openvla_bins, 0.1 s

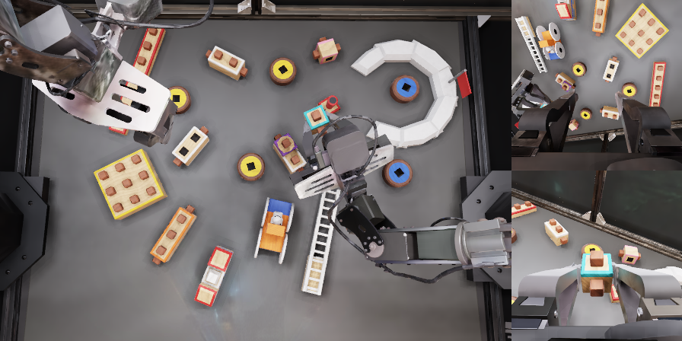R 99 -77 603, -30 -82 49, 91 -40 -10, 31. L -134 -54 464, 22 18 96, -90 -35 27, 49. Camera 712, 0 -14 -99

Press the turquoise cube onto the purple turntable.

121 133 129 128 119 122 0 128 128 128 128 128 128 229
